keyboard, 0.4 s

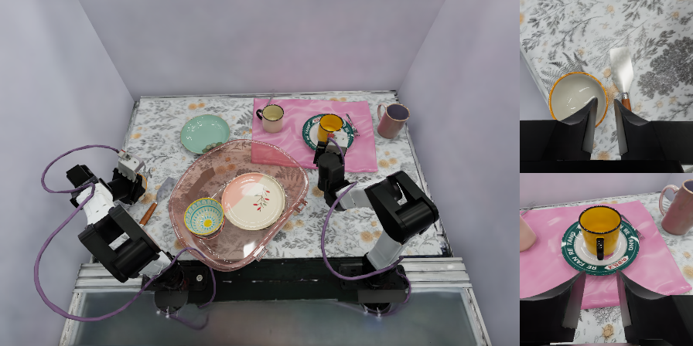R 220 849 594, 21 15 97, 98 -1 -21, 42. L -420 855 454, 31 64 70, 86 12 -49, 24. Camera 952, -2 86 51, 100 3 0

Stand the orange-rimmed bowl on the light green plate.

L> a2 f14 w1 x1
